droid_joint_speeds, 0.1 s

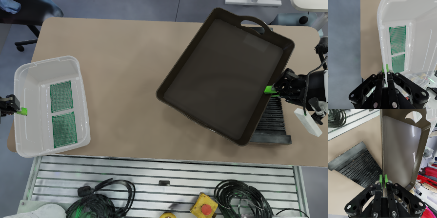R joints 58 -52 -52 -155 -22 140 -124, 423 -290 196, 26 48 -84, 40 74 54, 7. L joints -3 -29 27 -158 -10 130 12, 356 483 82, 11 -33 -94, 28 -89 35, 7. Camera 154 4 741, 34 1 -94, 6 -100 0

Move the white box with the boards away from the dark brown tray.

[0.00, 0.00, 0.00, 0.00, 0.00, 0.00, 0.00, 1.00, -0.02, -0.17, -0.13, 0.07, 0.04, -0.19, -0.23, 1.00]
